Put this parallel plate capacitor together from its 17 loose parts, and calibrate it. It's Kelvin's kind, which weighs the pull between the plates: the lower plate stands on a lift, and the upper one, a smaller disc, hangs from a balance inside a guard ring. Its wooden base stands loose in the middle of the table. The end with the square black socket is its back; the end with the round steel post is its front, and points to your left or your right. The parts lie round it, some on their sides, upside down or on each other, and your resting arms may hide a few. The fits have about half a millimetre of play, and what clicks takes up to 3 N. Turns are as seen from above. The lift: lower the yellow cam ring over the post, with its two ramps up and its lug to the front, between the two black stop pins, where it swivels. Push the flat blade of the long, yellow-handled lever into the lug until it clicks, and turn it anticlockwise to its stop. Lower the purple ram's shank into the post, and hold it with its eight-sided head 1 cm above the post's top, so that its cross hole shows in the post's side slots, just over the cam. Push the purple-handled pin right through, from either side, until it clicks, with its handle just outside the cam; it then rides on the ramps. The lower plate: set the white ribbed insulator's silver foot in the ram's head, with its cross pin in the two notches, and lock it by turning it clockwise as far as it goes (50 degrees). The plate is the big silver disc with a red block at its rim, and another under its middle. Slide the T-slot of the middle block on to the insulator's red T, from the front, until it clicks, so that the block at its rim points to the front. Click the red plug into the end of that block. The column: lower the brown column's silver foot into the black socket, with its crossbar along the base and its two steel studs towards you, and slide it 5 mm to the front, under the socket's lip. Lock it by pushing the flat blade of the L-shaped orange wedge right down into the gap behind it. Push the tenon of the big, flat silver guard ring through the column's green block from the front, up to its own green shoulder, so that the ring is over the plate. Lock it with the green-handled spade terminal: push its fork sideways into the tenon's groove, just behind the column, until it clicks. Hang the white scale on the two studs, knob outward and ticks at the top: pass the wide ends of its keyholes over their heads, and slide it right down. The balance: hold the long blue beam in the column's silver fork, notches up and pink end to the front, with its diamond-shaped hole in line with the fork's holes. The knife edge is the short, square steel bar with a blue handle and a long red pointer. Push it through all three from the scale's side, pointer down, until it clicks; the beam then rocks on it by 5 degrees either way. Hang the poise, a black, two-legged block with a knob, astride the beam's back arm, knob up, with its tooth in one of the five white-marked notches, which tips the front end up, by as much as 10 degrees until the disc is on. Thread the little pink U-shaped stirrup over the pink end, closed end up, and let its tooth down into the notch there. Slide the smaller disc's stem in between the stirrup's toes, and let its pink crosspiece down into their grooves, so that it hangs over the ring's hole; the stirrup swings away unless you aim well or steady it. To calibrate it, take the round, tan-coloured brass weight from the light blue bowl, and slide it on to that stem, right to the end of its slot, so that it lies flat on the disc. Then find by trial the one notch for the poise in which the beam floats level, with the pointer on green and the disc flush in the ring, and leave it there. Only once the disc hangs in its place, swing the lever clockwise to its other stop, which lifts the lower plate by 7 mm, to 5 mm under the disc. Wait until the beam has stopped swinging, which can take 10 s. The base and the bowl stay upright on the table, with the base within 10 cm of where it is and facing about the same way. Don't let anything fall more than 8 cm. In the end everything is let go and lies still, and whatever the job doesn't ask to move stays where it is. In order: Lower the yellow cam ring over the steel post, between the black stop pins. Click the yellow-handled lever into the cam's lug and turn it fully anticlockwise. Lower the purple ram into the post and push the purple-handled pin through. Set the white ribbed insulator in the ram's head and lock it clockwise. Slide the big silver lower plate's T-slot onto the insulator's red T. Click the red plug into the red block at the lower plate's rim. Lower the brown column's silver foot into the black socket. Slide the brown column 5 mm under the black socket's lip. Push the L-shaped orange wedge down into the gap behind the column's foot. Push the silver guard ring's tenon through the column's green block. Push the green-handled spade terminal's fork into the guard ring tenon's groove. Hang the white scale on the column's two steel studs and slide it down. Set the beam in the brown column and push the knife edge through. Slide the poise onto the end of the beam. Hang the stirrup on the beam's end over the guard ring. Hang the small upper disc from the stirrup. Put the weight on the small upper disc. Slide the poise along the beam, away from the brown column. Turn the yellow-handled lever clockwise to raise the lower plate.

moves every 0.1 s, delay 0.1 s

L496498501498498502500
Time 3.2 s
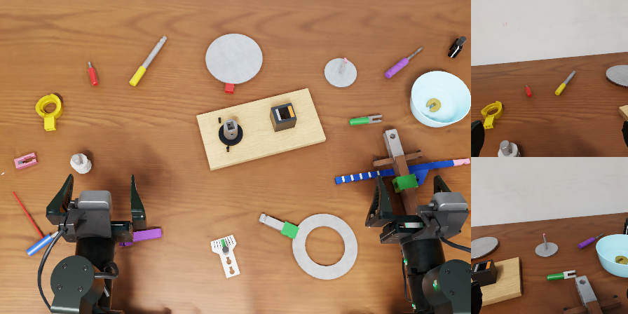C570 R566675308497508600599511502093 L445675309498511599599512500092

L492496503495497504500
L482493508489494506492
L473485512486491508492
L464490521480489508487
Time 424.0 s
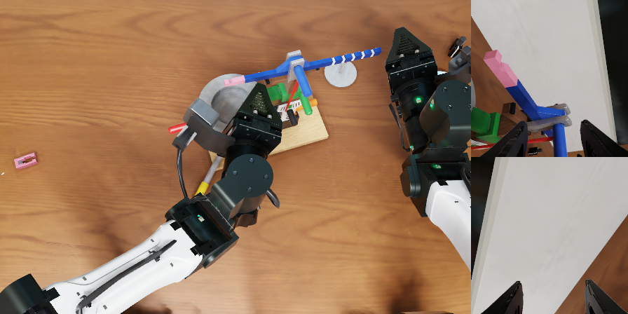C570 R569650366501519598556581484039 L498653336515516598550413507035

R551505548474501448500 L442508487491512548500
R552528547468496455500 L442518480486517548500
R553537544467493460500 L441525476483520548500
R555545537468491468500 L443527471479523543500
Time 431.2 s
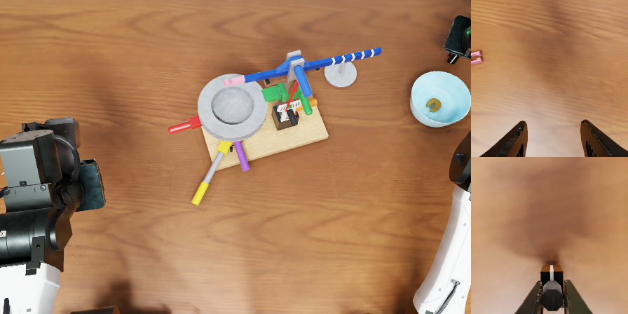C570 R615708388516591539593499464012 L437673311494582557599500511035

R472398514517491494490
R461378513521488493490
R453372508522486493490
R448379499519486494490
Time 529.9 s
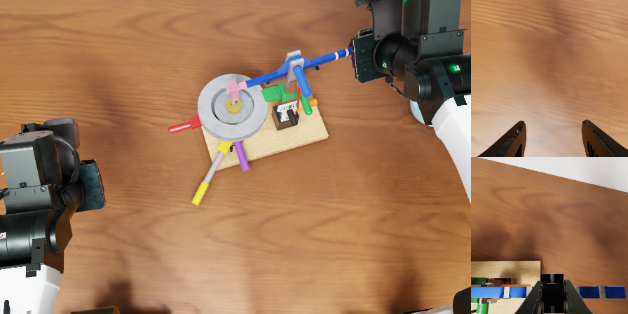C570 R547657359480571568596500528012 L437672310494582557599500512037

R500499500500500500489
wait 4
R500496500
R499492500501500499490
R505492502
R511494504501501499490
R515497505
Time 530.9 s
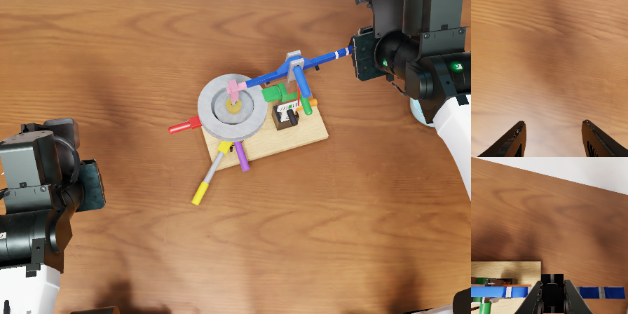C570 R547655360480570568596499529012 L437672310494582557599500512037

R517498505
R515502504
R510506503
R506506502
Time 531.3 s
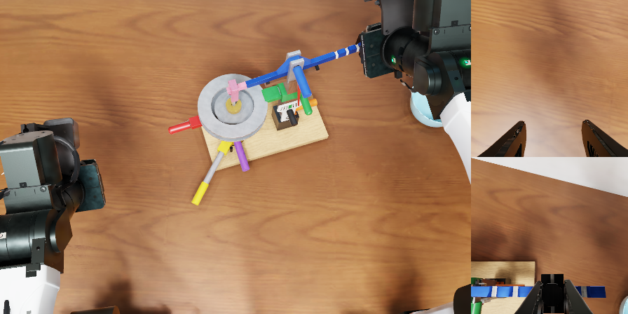C570 R550654360480570569596498529012 L437672310494582557599500512037

R504509501
R503513500
R503514499
R503517498
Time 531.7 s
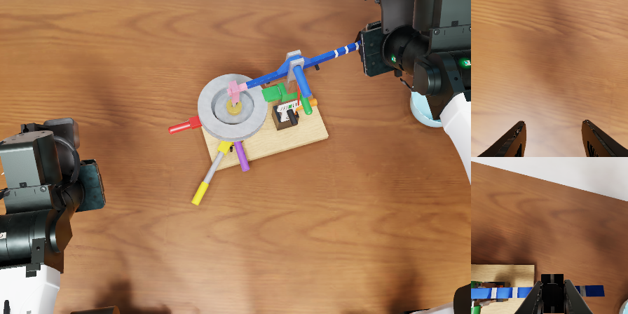C570 R549655361480569569596498529012 L437672310494582557599500512037

R502518498
R503517497
R503514497
R503513497
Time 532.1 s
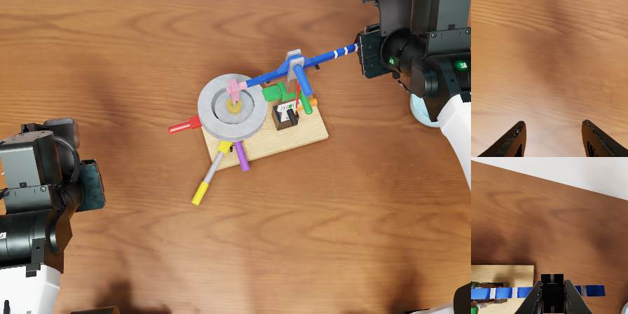C570 R549656361480569570596498529012 L437672310494582557599500512037

R503512497
R504512497
R504512497
R503509497
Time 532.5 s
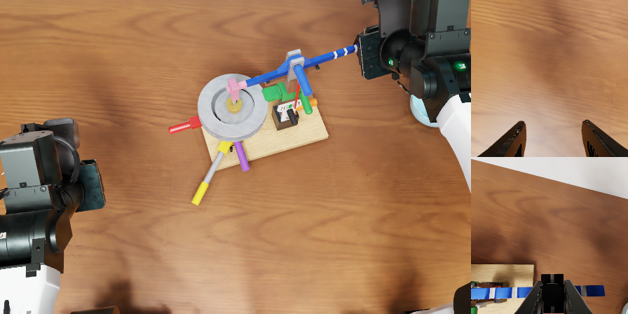C570 R550658361480570569596498529012 L437672310494582557599500512037

R502505498
R502501499
R502499499
R502499499
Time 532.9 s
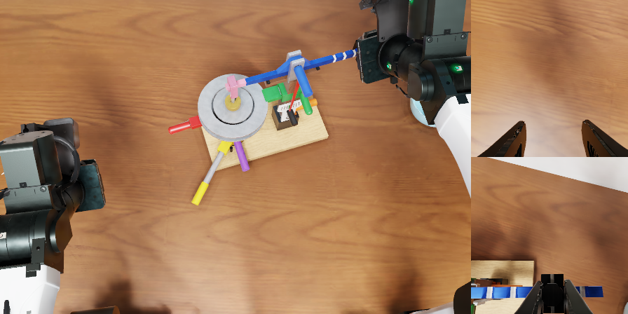C570 R550659361480571568596498529012 L437672310494582557599500512037

R502499499
R502499499
R501497500
R501497500
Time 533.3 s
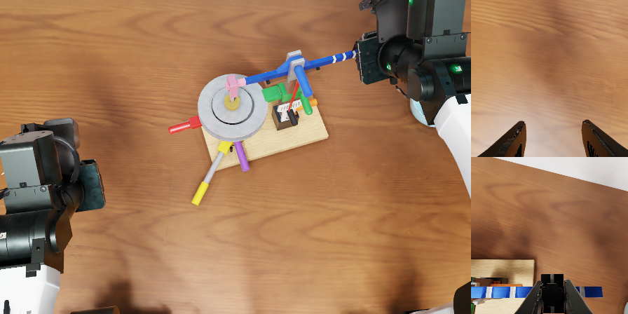C570 R550660360480571568596499529012 L437672310494582557599500512037

R502497500
R501497500
R501497500
R501497500
R501498500
hold
R500500500
R499502500
R499503500499500500514
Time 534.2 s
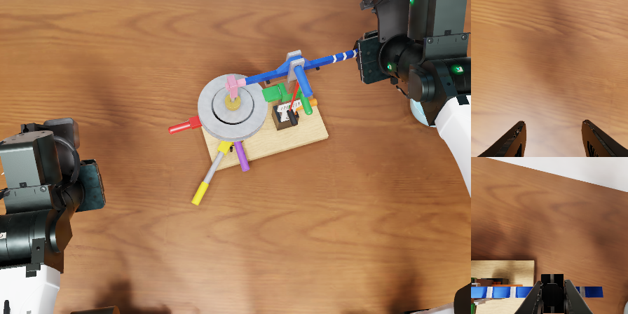C570 R550659361480570568596499529013 L437672310494582557599500512037

R499503499499500500507
R499503499
R499503499
R499503499
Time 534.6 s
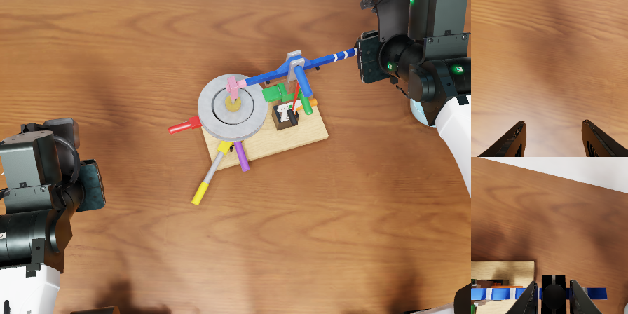C570 R550659361480570569596499529019 L437672310494582557599500512037

R499503499
R499503499
R499503499
R499502500
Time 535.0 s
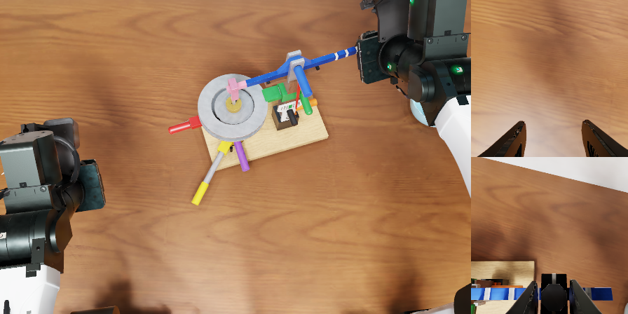C570 R550659361480570568596499529019 L437672310494582557599500512037

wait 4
R502491492
R505482484
R506471479
R507462480504499501500
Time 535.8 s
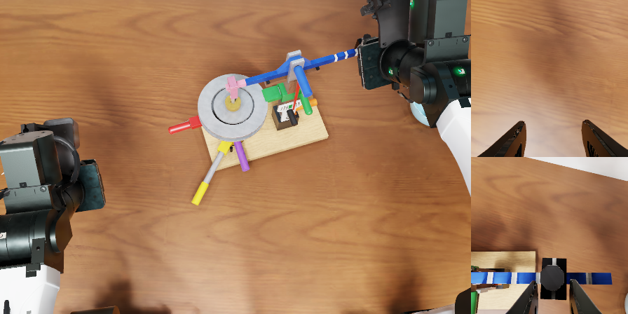C570 R551658354481574565596500528019 L437672310494582557599500512037

R507463486505499501500
R506467493505499500500
R502476498505499500500
R501482501505498500500
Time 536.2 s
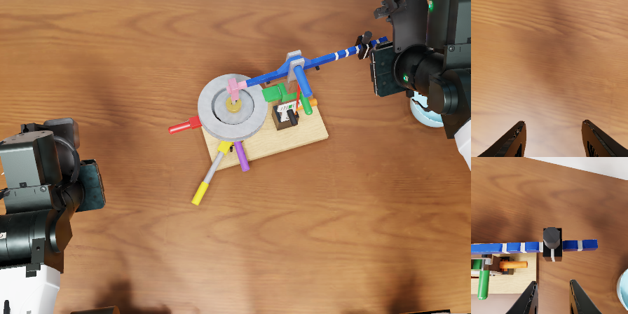C570 R552652351482573566596499527019 L437672310494582557599500512037

R501485502504498500500
R501486502504498500500
R501486502504498500500
R501486502504498500500
R500487502504498501500
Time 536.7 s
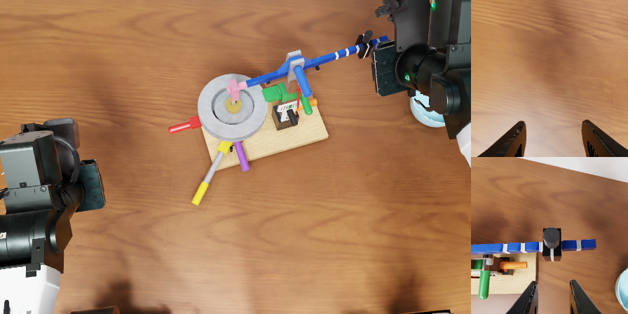C570 R553651351482572566596499527019 L437672310494582557599500512037

R499490501503498501500
R498495500
R498498500
hold
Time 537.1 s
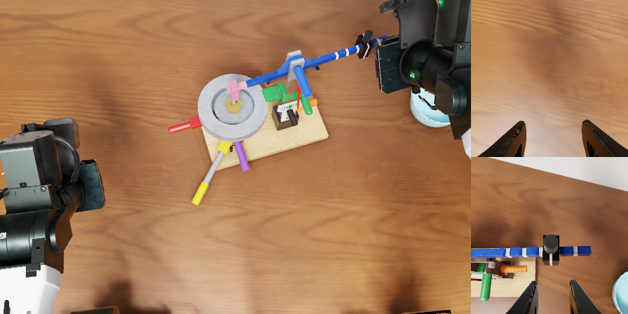C570 R552649351480571568596499529019 L437672310494582557599500512037

hold
hold
hold
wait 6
R497505505500501500521
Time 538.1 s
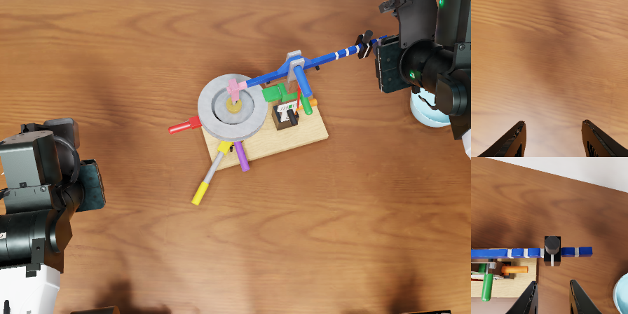C570 R552649351480571568596499529019 L437672310494582557599500512037

R494508511500501500521
R492515516499501500511
R493523520497502500500
R492527519495502500500
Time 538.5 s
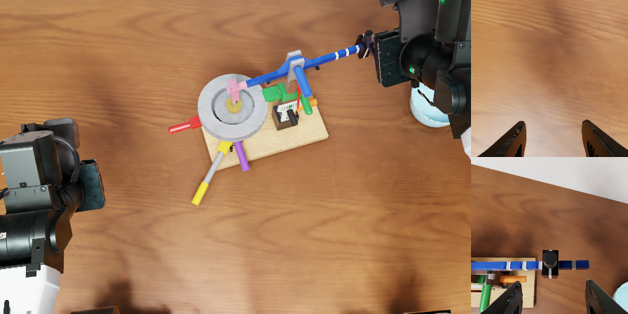C570 R551649356479567571596498529040 L437672310494582557599500512037

R493526516495502500500
R494520513496502500500
R495517511497502500500
R496515508497502499500
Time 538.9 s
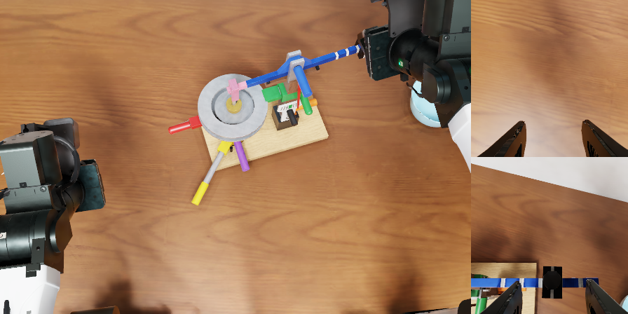C570 R550652359479568570596499529040 L437672310494582557599500512037

R497514506497502499500
R498513504496502499500
R498513504496502499500
R498513504496502499500
R498513504496502499500
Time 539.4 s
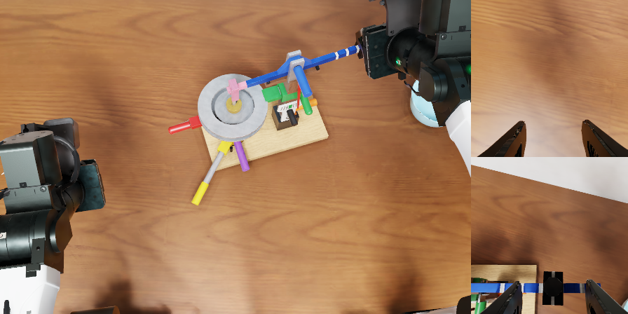C570 R549653360479568570596499529040 L437672310494582557599500512037

R499511503497502499500
R500506501
hold
hold
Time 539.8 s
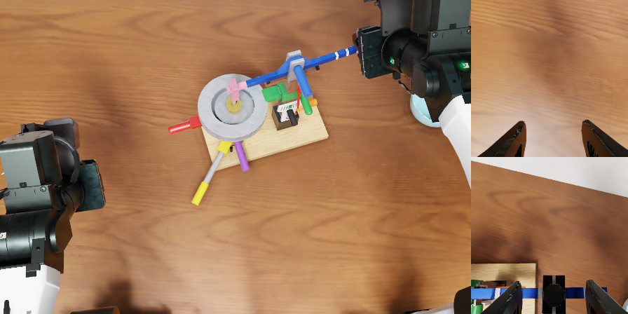C570 R549655360481570569596499528040 L437672310494582557599500512037

hold
hold
R499501500500500500460
R500501500500500500460
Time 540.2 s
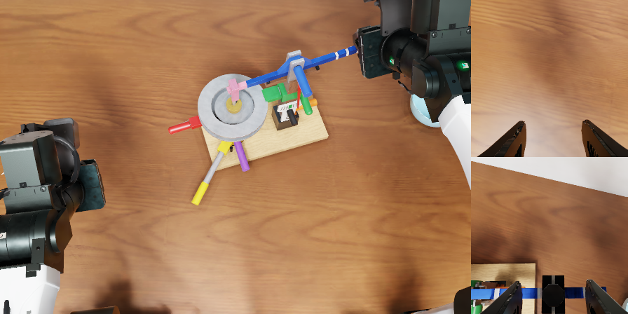C570 R549655360481570569596499527016 L437672310494582557599500512037

R500501500500500500485
R500501500500500500489
R500501500500500500489
R500501500500500500489
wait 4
R503500501499499500490
R505499501
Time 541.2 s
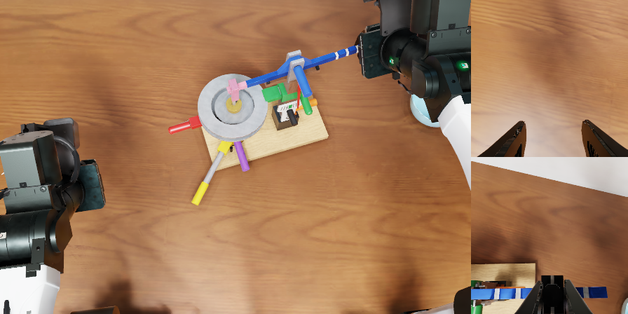C570 R549655360481570569596499527012 L437672310494582557599500512037

R507498502
R506495503
R505494503
R505496503
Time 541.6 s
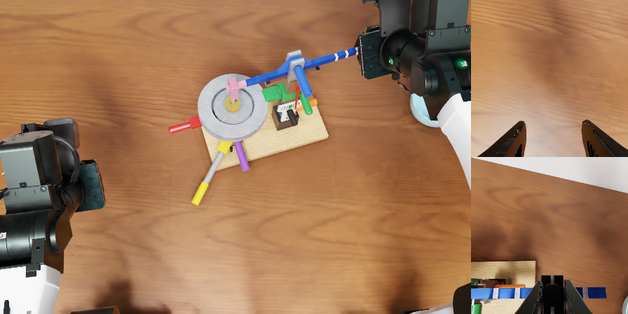C570 R550656360481571568596499527012 L437672310494582557599500512037

R505497502
R505497502
R505497502
R505497502
R504497502
R505497502
R503497502
R501497501
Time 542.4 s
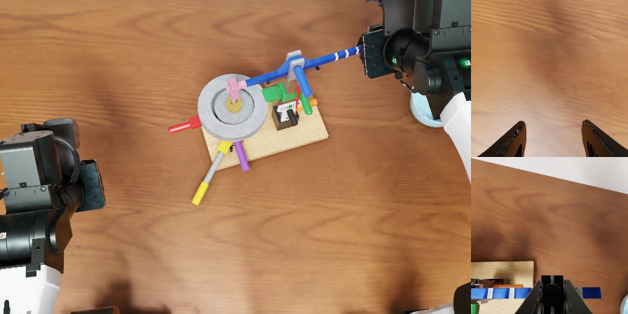C570 R551656361482571568596499527012 L437672310494582557599500512037

R498497500
R498497500
R498498500
R499498500
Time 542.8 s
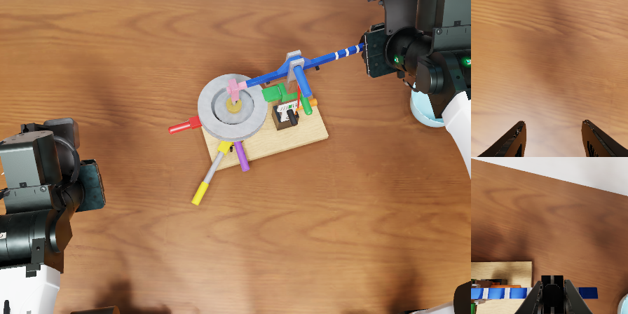C570 R551656361481571568596499528012 L437672310494582557599500512037

R499498500
hold
hold
hold
hold
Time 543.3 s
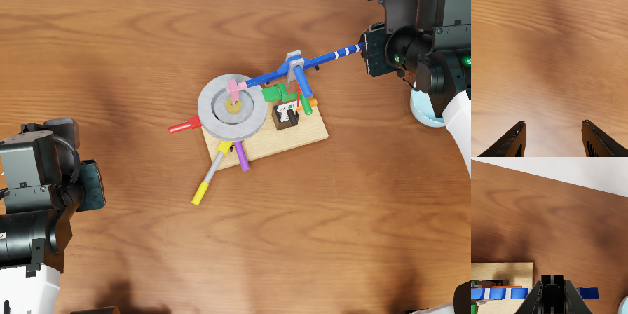C570 R551655361481570568596499528012 L437672310494582557599500512037

R500502500
R500505500
R500507499
R500509499500499501490
R499512498
R498516497
R497516495
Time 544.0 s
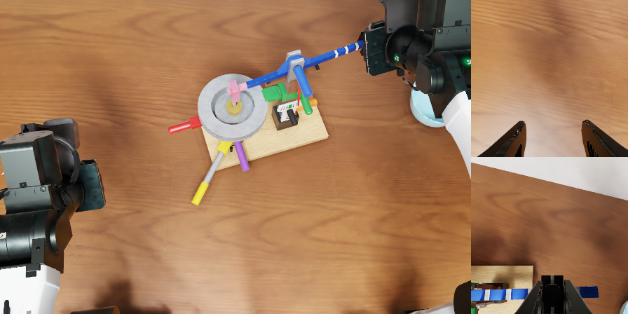C570 R551656362480569569596499529012 L437672310494582557599500512037

R498513495
R498511495
R498510495
R498509495
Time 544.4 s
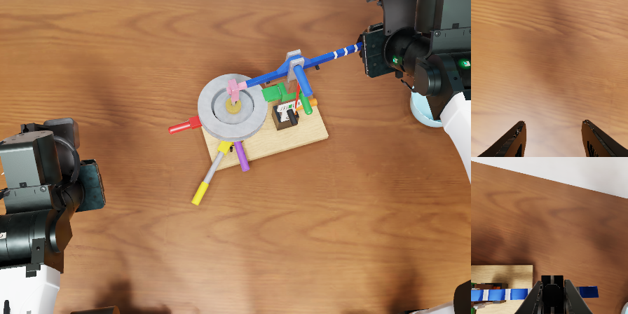C570 R551657362480569569596499529012 L437672310494582557599500512037

R498509495
R498506495
R499502497
R499498498
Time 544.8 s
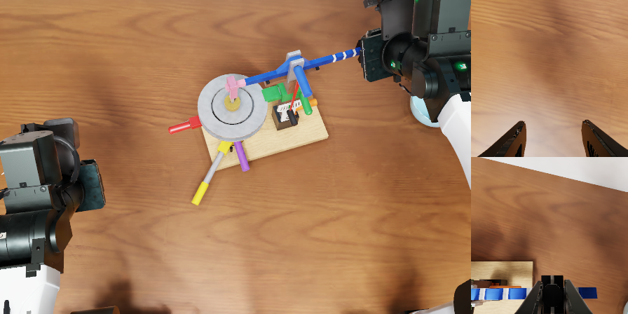C570 R551660361480571568596500529012 L437672310494582557599500512037

R500496499
R500496499
R500497499
hold
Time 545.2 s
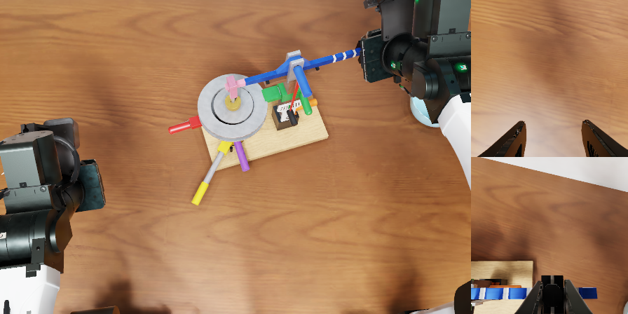C570 R551659361480570568596500529012 L437672310494582557599500512037

hold
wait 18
R500500500500500500527
R500500500500500500527
R500500500500500500519
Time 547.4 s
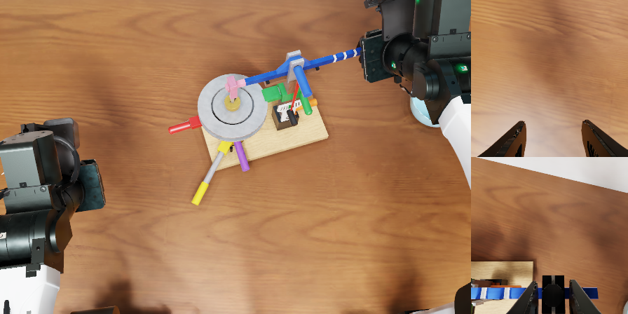C570 R551659361480570568596500529037 L437672310494582557599500512037

hold
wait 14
R503498498 L503506502500496498500
R505496496500501499500 L506511504499491496500
R507490490 L517524509499485494492
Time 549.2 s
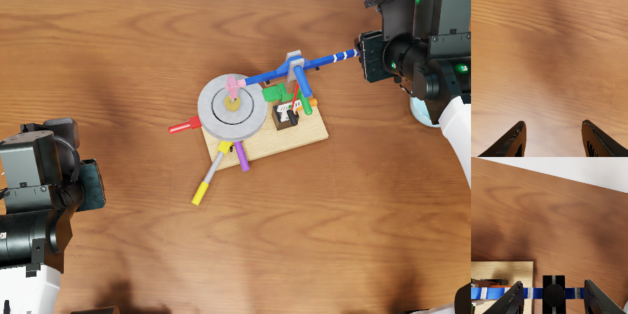C570 R551658360480570569596500529038 L439672312494581559599497514035

R508485485 L525538512498480492492
R510481478500502499500 L538549510499476490488
R512478474 L545553507501473490491
R518488466498506499500 L550550501505475490488
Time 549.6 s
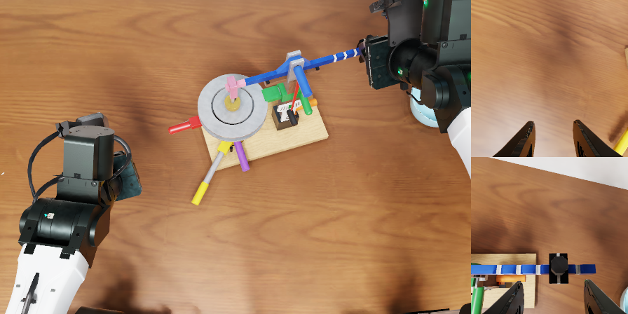C570 R552652352480570568596500528038 L456686317495581559596487526020

R523501459496509498500 L549546497507477491492
R530521451492513498500 L544538492509480491491
R535533447490517498500 L539532489509482491494
R541539444489520498500 L532527487509485492490
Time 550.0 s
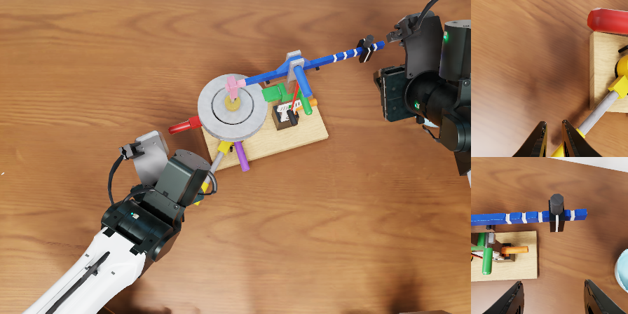C570 R557656336486574565598501521038 L475696316497577564591475534007

R543541444490521498500 L528524486509488492494
R541539450492521499500 L520524486508490494500
R537537456493520499500 L515524486506493495500
R529528468494516499500 L505525488503495499500
